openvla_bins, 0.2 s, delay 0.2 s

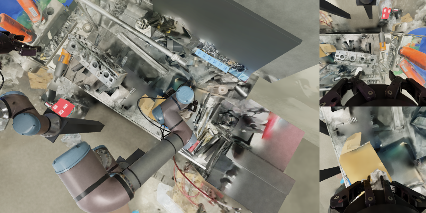R 96 15 1064, -3 22 98, 76 -63 16, 35. L -550 -274 790, 28 -31 91, -84 -54 7, 88. Camera 1170, 0 -12 -99

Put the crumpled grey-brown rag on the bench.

128 128 128 128 128 128 0 128 128 128 128 128 128 255
